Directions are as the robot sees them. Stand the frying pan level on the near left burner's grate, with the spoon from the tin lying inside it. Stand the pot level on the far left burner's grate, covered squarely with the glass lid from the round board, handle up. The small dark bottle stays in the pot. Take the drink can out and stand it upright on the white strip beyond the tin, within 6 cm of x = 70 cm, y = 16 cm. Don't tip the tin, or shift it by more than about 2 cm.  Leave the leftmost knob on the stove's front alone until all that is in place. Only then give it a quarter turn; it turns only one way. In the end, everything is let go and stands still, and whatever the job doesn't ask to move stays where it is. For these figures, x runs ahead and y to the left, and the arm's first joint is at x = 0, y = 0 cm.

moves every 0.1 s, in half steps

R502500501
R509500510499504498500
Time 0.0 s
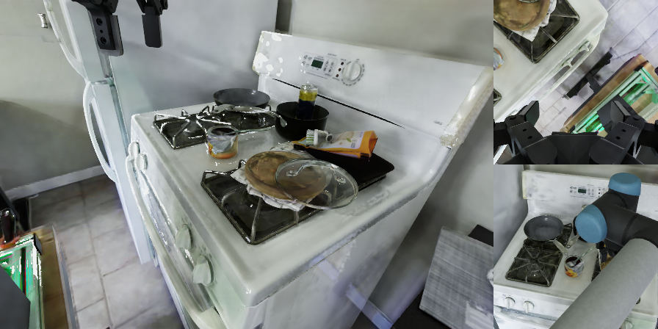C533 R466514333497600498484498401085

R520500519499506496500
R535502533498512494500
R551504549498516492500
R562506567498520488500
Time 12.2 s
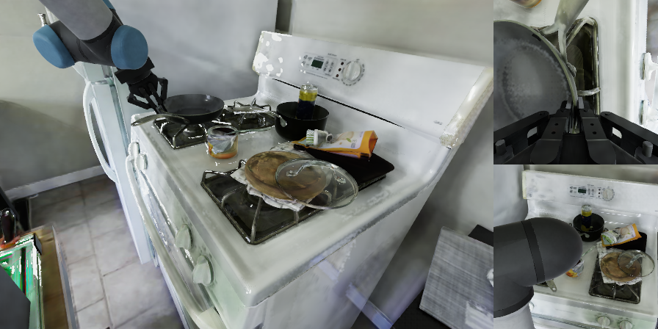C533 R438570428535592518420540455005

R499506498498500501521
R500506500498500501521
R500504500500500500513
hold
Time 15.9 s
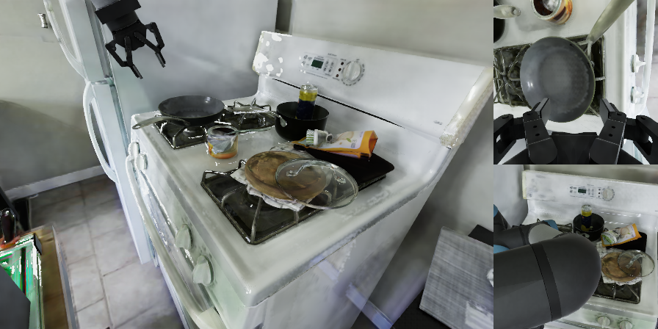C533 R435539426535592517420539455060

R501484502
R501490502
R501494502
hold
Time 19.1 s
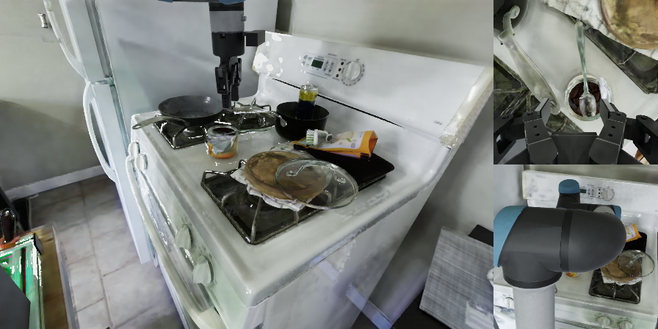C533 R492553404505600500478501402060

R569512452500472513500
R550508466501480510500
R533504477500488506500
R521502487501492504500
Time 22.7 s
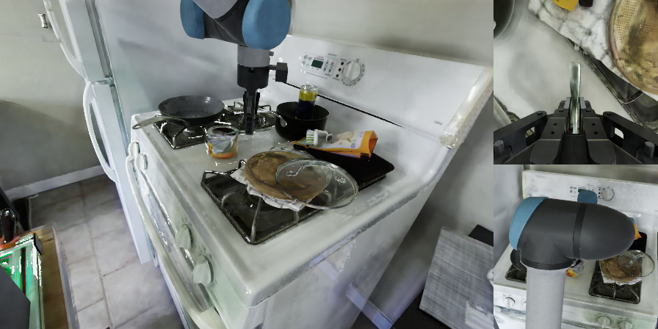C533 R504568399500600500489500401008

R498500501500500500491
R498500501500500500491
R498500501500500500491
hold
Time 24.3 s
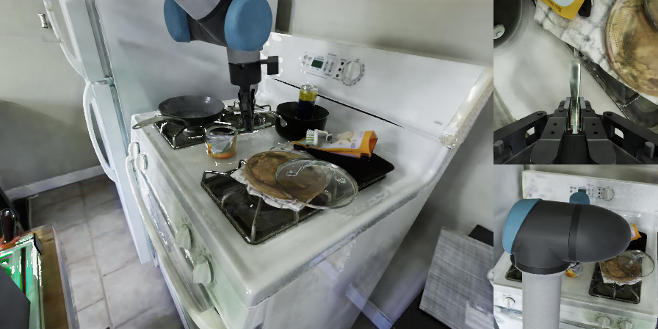C533 R504566399513599498489500401008

R518464499
R516454499
R515448500
R515444500
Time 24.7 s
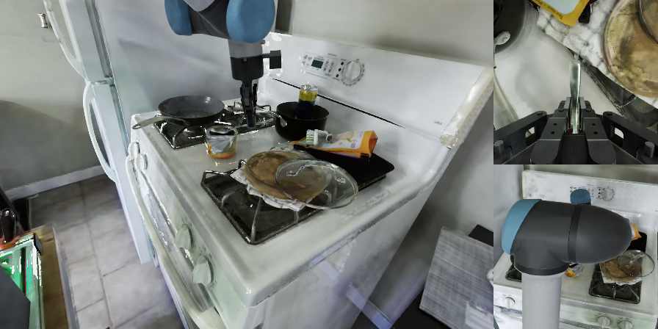C533 R505562399513599498490500401008

R515448500
R515446500
R512444498
R512442498
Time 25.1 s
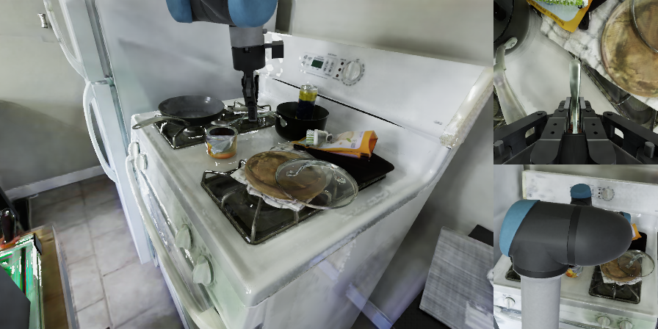C533 R506557399513599498490500401008

R512440498
R512440498
R513446500
R513458500
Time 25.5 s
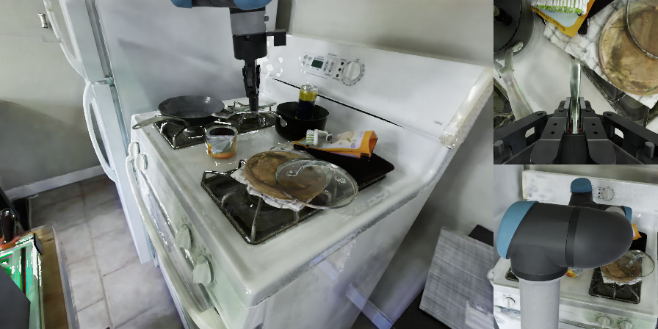C533 R506552399513599498490500401008

R510470499
R510478499
R508484500
R508486500
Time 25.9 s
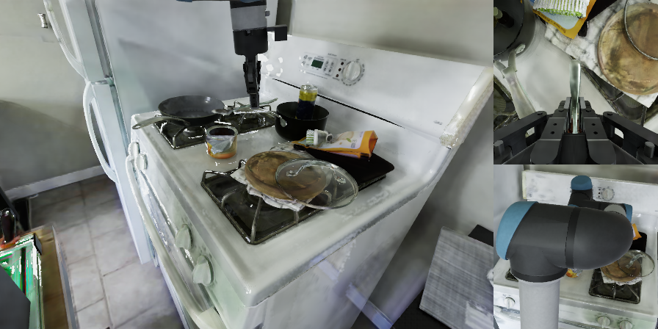C533 R506550399513599498490500401008

R508488500
R508488500
R506492500
R504496499
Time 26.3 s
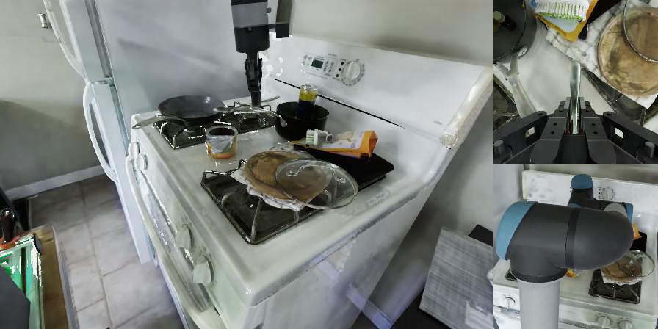C533 R507548399514599499489500401008

hold
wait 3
R478508530499498504491
R425522596503494516491
R347540676505488530491
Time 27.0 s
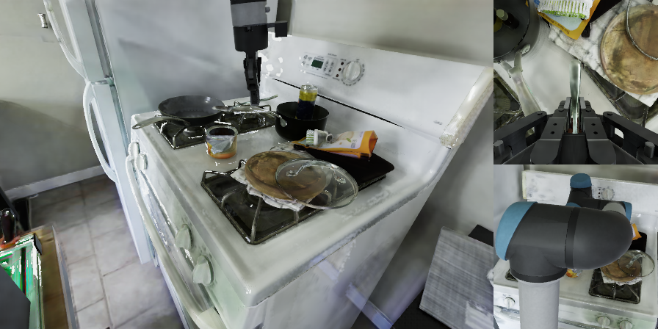C533 R505548403512599499490501400008

R355538663504490528491
R294548703503488537491
R335538652500490527491
R303542662499490532491
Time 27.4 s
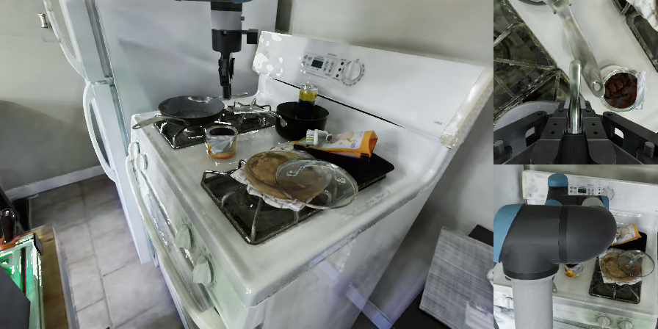C533 R485553424499600502495502400008

R320538636498490528491
R359530601498494521491
R403522565498496515491
R444516536498498509491
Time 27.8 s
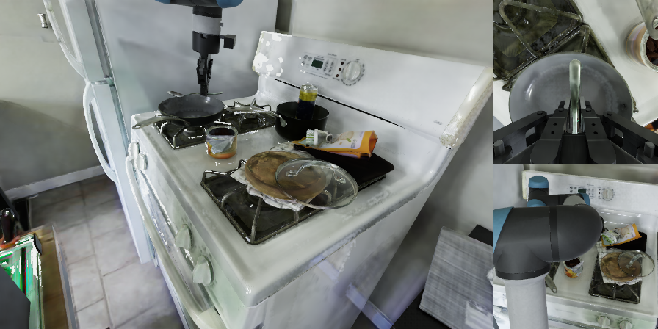C533 R467556437490600501497501400008

R470512518
R482508510
R489508505
R493506504
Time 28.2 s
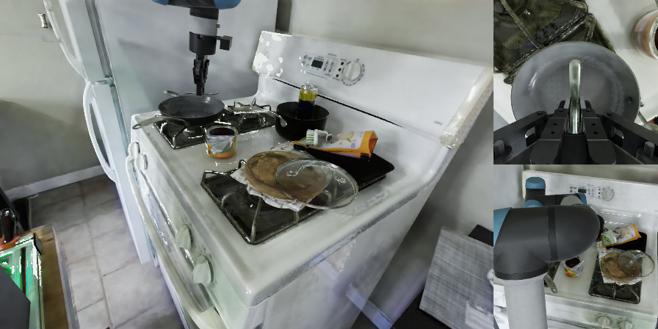C533 R465557439489599501498501400008

R496504501
hold
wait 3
R502512499
R502524499
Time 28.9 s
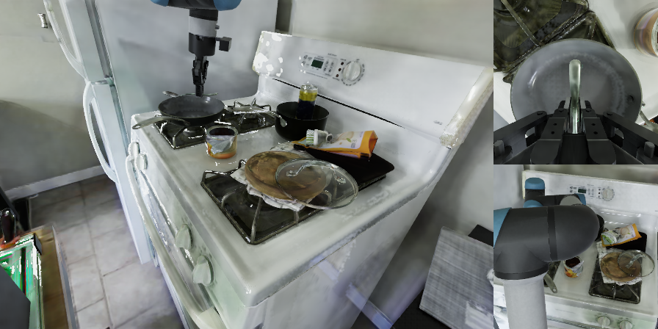C533 R464557439488599501498500400008

R501536498
R501544498
R501546496
R499548496
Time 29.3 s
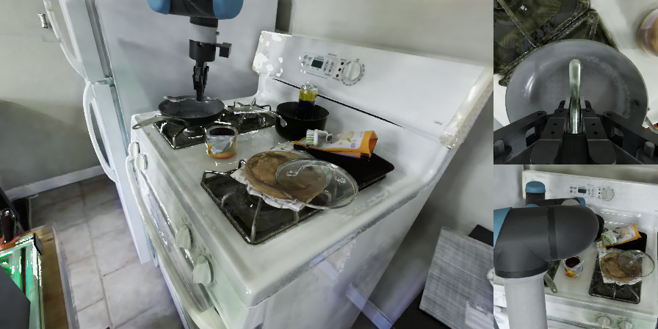C533 R464562439489599501498501400008

R499550496
R501552498
R501552498
R501550498
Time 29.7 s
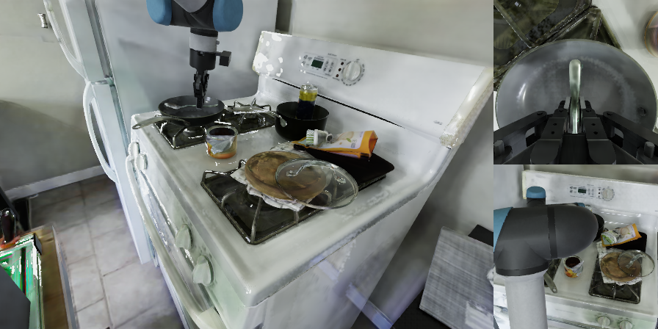C533 R464567439489599501498501400008

R501544498
R499538496
R499528496
R499518496
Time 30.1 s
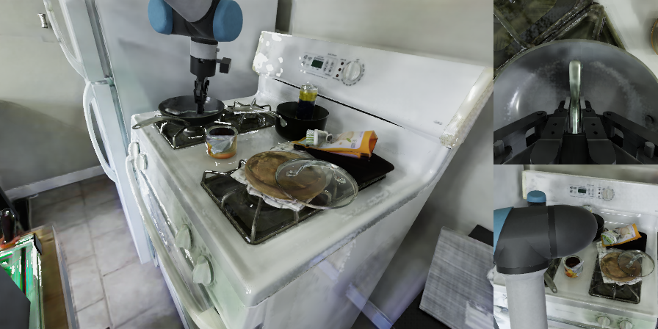C533 R464572439489599501498501400008

R501512496
R501508498
R501506498498500501515
R501504498498500501515
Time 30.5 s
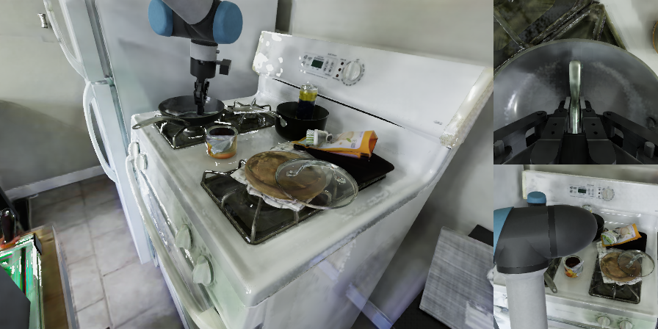C533 R464572439489599501498500400008

R501504498498500501515
R501500498500500500515
R502498499500500500510
hold
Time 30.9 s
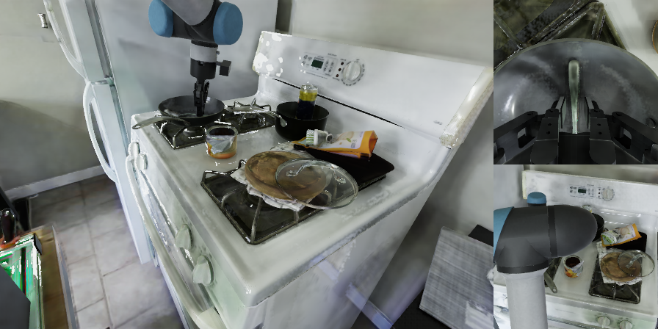C533 R464573439488599500498500400023

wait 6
R500486500
R500474500
R500470500
R500462500500500500524
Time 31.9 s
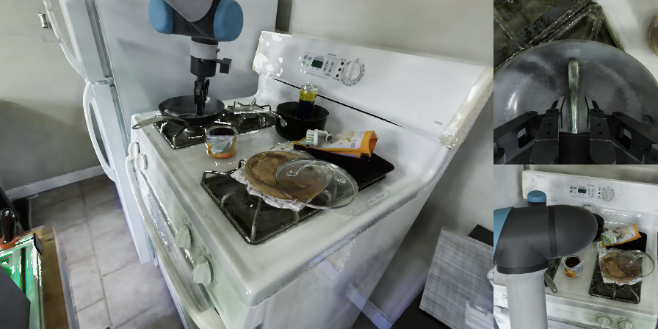C533 R464571439488599500498500400023

R500458500500500500524
R500454500500500500524
R498450501500500500524
R498448501500500500514
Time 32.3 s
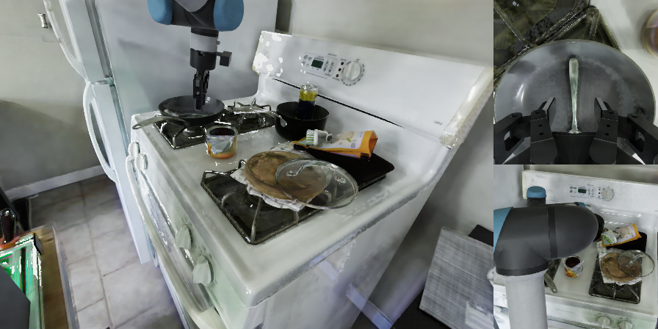C533 R464566439488599500498500400047

R498448501
R500448500
R500460500
R500472500
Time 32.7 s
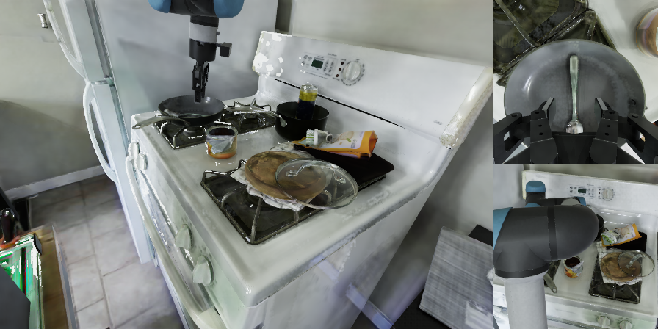C533 R464560439488599500498500400047

R498482501
R498490501
R498494501
hold
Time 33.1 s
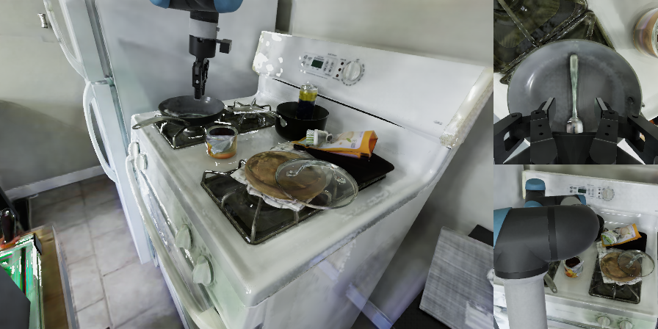C533 R464558439488599500498500400047

hold
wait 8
R506504500501498498500
R521506500504494493500
R544510499510490484500
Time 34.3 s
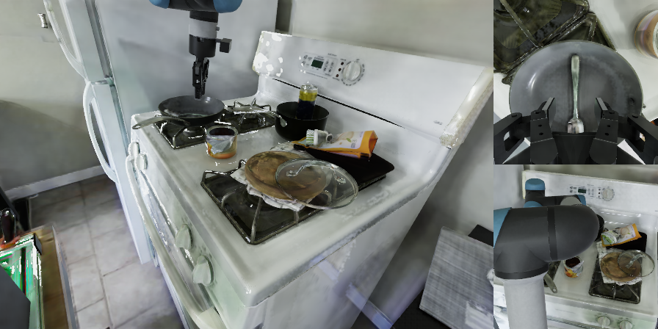C533 R465558439489599501499501400047

R570510497513484475500
R598508493518478463500
R622504488520472454500
R640496480521470444500
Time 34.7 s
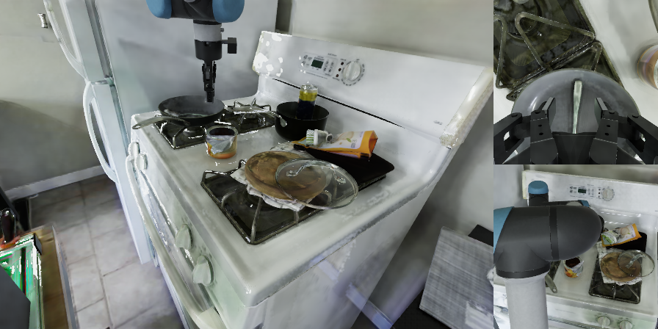C533 R475560439502600507508507401047

R652486471521468437500
R657474461519468432500
R654462451514470429500
R647452441511472428500
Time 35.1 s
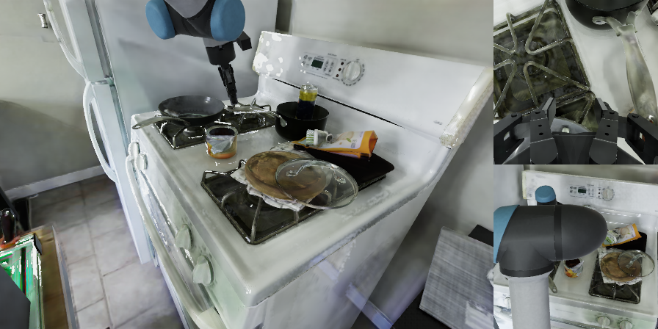C533 R493558436527595517524511404047

R635446434506476431500
R617442431503482434500
R599444432502486443500
R578448439500490452500
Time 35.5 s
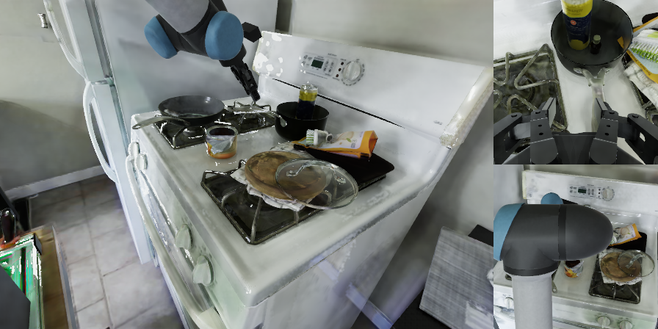C533 R507552428550584523535505406047

R556460452500494465500
R538472466499496477500
R523482478500498485500
R513488488500500492500
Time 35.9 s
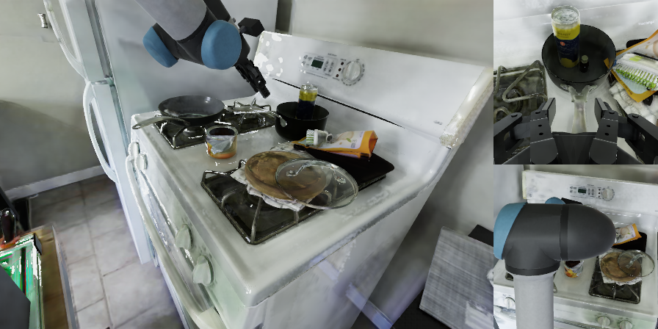C533 R512549424559577524537501407047

R508492491
R506494494
R505496494
R505496496
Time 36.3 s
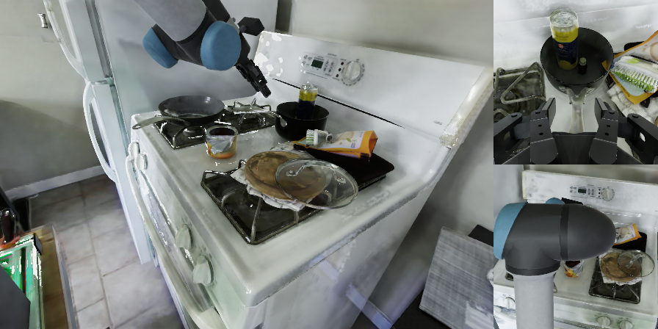C533 R513548424560576524537500407047

R503498497
hold
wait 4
R500512500
R501524502
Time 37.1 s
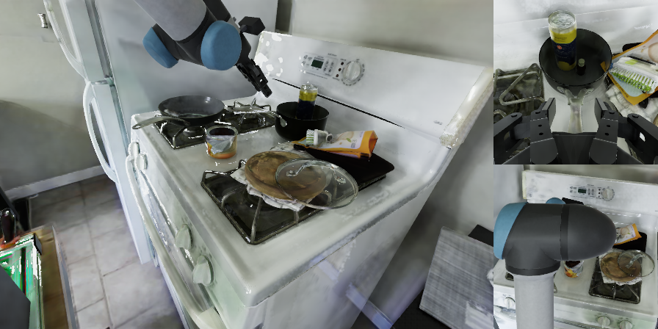C533 R513548423560576524537500407047

R502536501
R502546501
R502552501
R502556501
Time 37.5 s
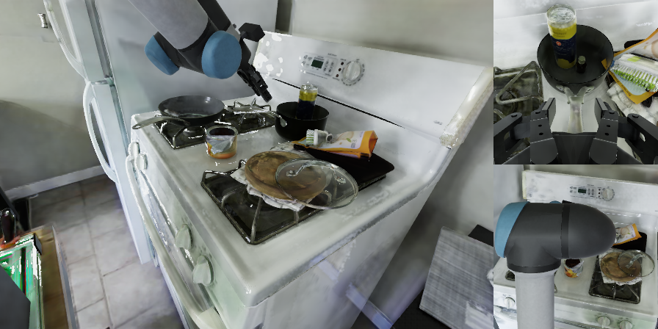C533 R514552423560576524537500407047

R502556501
R503558503
R505558503
R505558503
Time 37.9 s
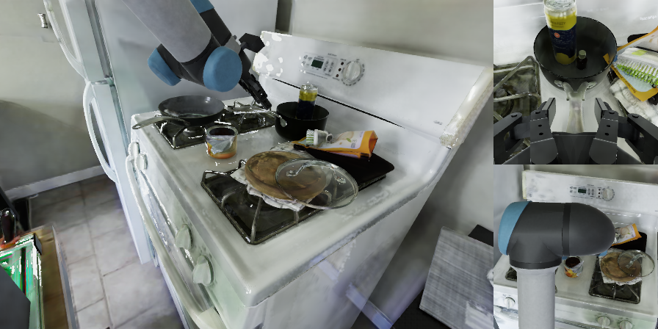C533 R514558423560576524537500407047

R505558503
R505558503
R505558503
R505558503
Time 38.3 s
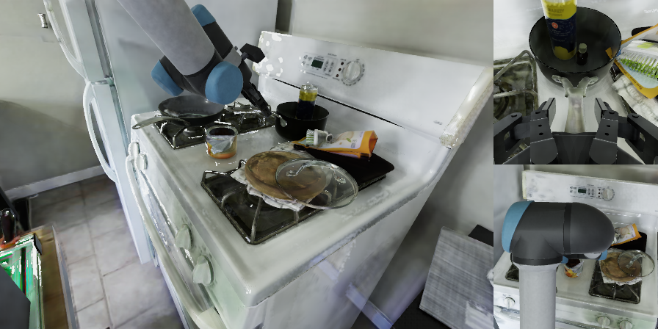C533 R515563424560576524537500407047

R502552501
R502546501
R501534502
R500524500
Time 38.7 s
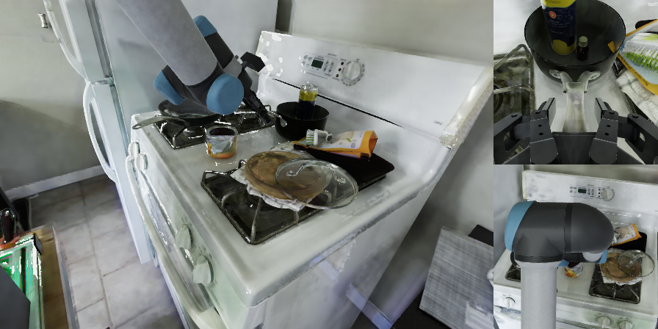C533 R515568424560576524537500407047

R498518501
R498512501
R498510501499498502460
R498510501499498502460
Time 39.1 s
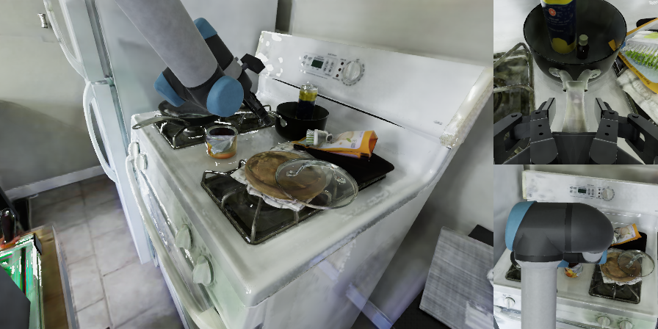C533 R515569424560576524537500407047

R498508501499498502460
R500506500
R500504500500500500463
R500502500500500500477
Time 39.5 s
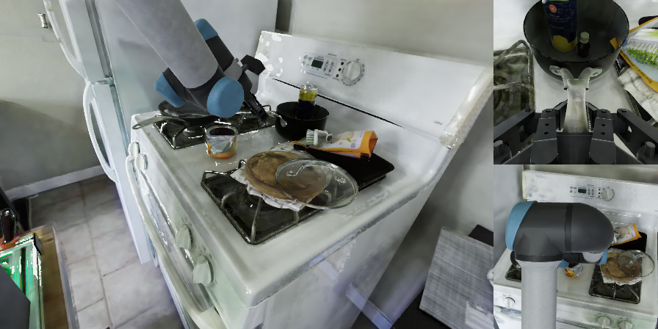C533 R515570424559577524538500407008

R500502500500500500490
R500498500500500500493
R502498499500500500495
R502496499
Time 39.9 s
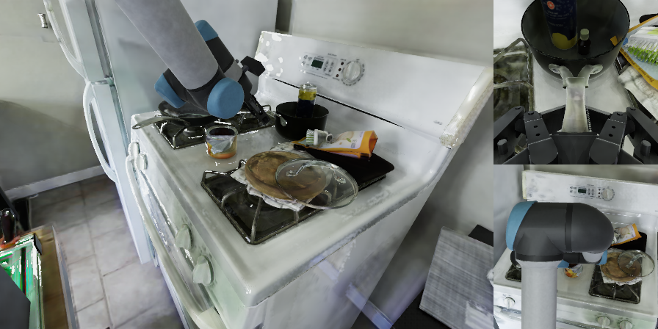C533 R515571424559577524538500407001

R502496499
R502494499
R501494502
R501496502
R501496502
R501494502
R501488502501500498500
R501482502
R501478502503500495500
R501474502502500493500
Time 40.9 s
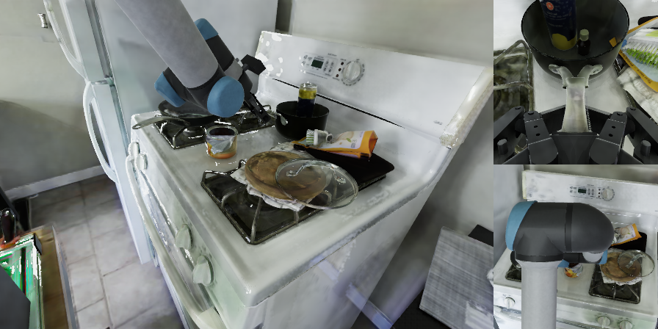C533 R515570424560577524538500407001

R498466501503500495500
R494460500
R492454500
R489450499
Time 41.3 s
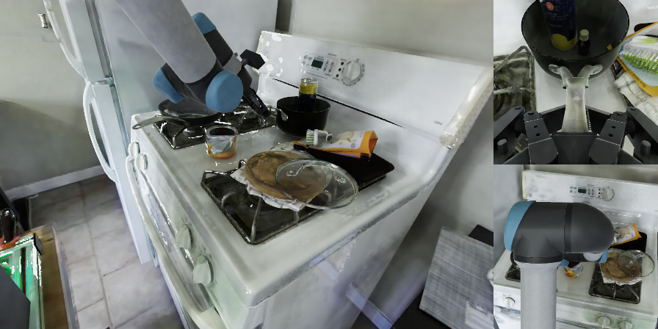C533 R515566424561576524538500407001

R487448500
R487446500
R487452500
R490464501
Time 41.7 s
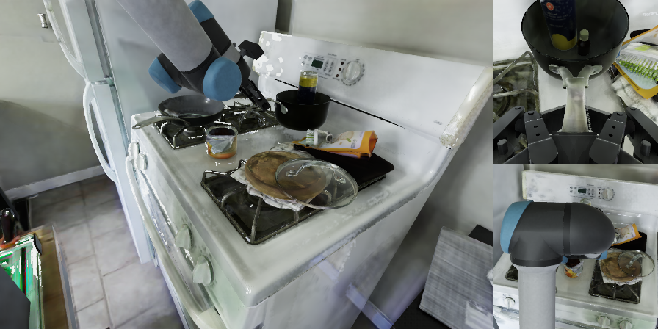C533 R514561423560576524538500407001

R494474502
R497480503
R499484502
R499486504
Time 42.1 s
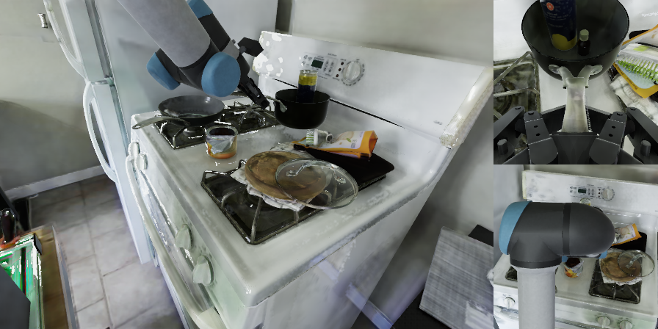C533 R513559423560576524538500407001

R499486504
R501488504
R501490504
R503490503
R503490503
R503490503
R503490503
R503490503
R503490503
R503490503
R503490503
R503490503
R490490507504494499500
R478490511505488503500
R467490516506482505500
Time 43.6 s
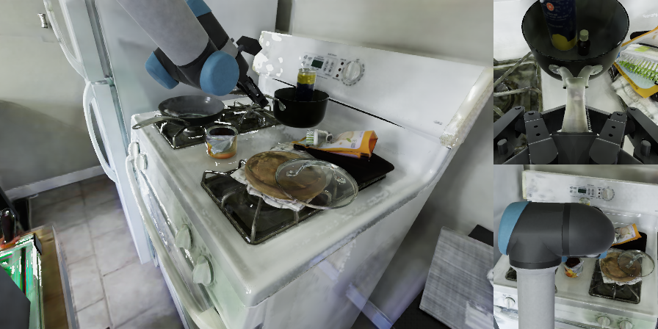C533 R512558424560576526539500408001

R460492519506478506500
R467496514504482507500
R465500517504482505500
R466500519503480503500
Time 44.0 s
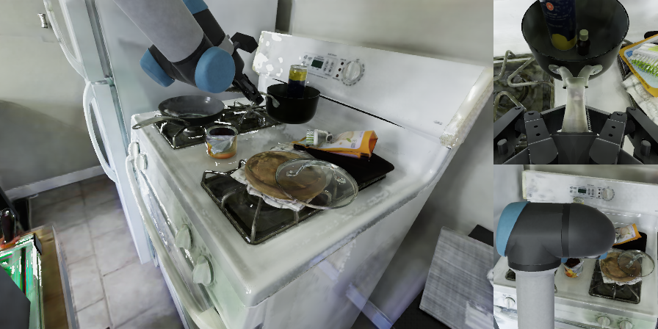C533 R508557426556577532547503412001

R463502524501478502500
R462502526500476500500
R462504526500476500500
R460504527500476500500
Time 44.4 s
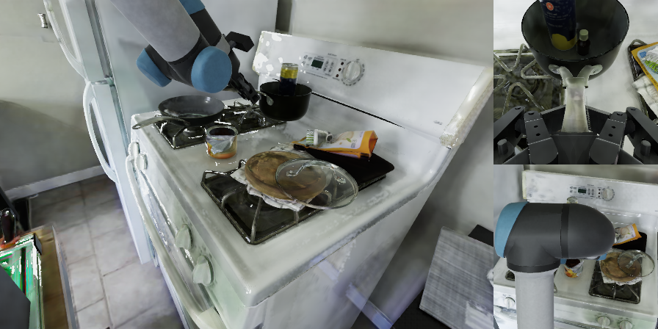C533 R504557428552577537554504416001

R461504529500476500500
R459504529500476500500
R457504532500474500500
R459504529500476500500
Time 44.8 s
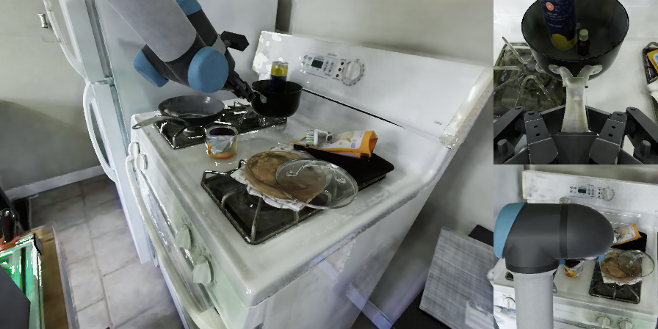C533 R499557432549577542562503422001

R459502529501476502500
R459502529501476502500
R457502530501474502500
R455504530501474502500
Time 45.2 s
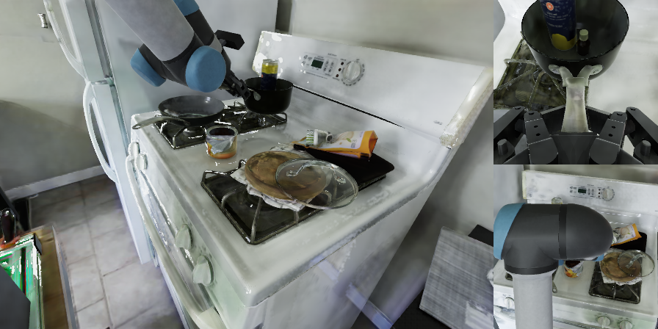C533 R495557435544577547570504428001

R458504527500476500500
R458510527500476500500
R458514527500476500500
R459516529500476500500
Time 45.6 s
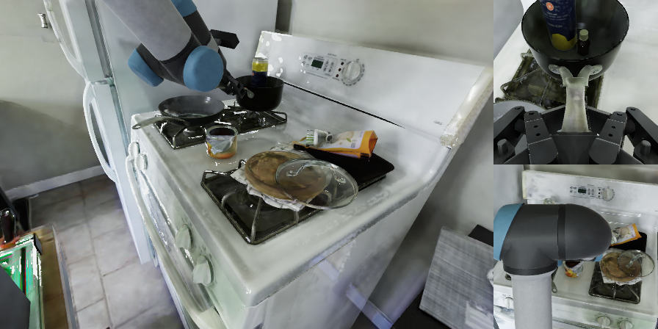C533 R490557439540576551576503435001

R457520530501474502500
R462522526499478502500
R470526519499482502500
R479528513499488502500
